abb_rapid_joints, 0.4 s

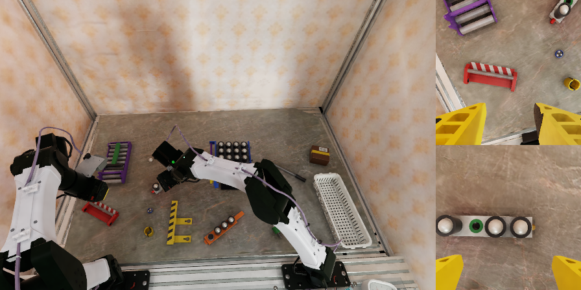R joints 55 135 113 -42 10 17, 340 141 73, 39 26 -88, 58 -81 2, 79. L joints 25 73 67 -72 10 39, 231 368 182, 25 -8 -97, -32 -95 0, 45. Camera -119 16 833, 62 -4 -78, -5 -100 2
T_ROB_R: MoveAbsJ [55.1,134.5,113.3,-42.4,10.1,17.2], vmax, fine, tool0;
T_ROB_R: g_MoveTo 79.1;
T_ROB_L: MoveAbsJ [25.2,72.8,66.5,-72.4,9.7,39.5], vmax, fine, tool0;
T_ROB_L: g_MoveTo 44.8;

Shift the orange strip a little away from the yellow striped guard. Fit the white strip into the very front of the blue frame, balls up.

T_ROB_R: MoveAbsJ [54.7,135.0,113.8,-40.3,9.7,17.5], vmax, fine, tool0;
T_ROB_R: g_MoveTo 79.8;
